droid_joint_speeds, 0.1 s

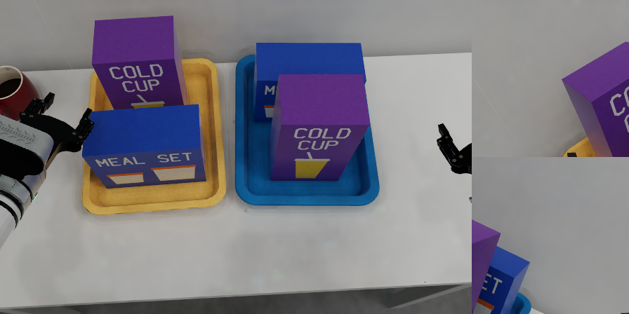R joints -16 76 49 105 -87 -29 -71, 384 -336 213, 96 6 -28, 17 -91 38, 50. L joints 10 -128 -97 -110 145 -44 52, 452 254 216, 89 -15 -44, -32 -88 -35, 51. Camera 98 24 772, 42 -3 -91, -7 -100 0

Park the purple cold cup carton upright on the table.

[0.66, -0.99, -0.27, 0.45, 2.09, 0.02, -1.36, 0.19, -0.57, 0.78, 0.29, -0.14, 0.15, -0.62, -0.82, 0.20]
